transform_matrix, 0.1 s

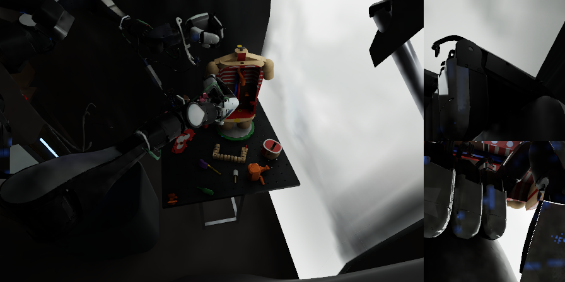R 486 1 253, 43 69 58, -70 -16 70, 0, tips 52 90 69, 52 66 74, 28 80 14, 41 79 -2, 54 79 -14. L 534 138 316, 42 -79 45, 86 50 8, 4, tips 39 -88 70, 38 -58 71, 23 -73 15, 37 -72 0, 53 -72 -12. Camera 352 -564 630, 14 64 -76, 97 -23 -2
right matrix: -0.575 -0.695 0.431 0.486 0.706 -0.156 0.690 0.001 -0.413 0.701 0.581 0.253; gripper: 0.000; thumb: 0.052 0.090 0.069; index: 0.052 0.066 0.074; middle: 0.028 0.080 0.014; ring: 0.041 0.079 -0.002; little: 0.054 0.079 -0.014
left matrix: 0.293 0.860 0.418 0.534 -0.353 0.503 -0.789 0.138 -0.889 0.083 0.451 0.316; gripper: 0.004; thumb: 0.039 -0.088 0.070; index: 0.038 -0.058 0.071; middle: 0.023 -0.073 0.015; ring: 0.037 -0.072 0.000; little: 0.053 -0.072 -0.012

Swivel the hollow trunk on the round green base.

right matrix: -0.564 -0.705 0.430 0.482 0.703 -0.136 0.698 0.033 -0.434 0.696 0.572 0.251
left matrix: 0.293 0.859 0.419 0.534 -0.353 0.505 -0.788 0.138 -0.889 0.083 0.451 0.317; gripper: 0.010
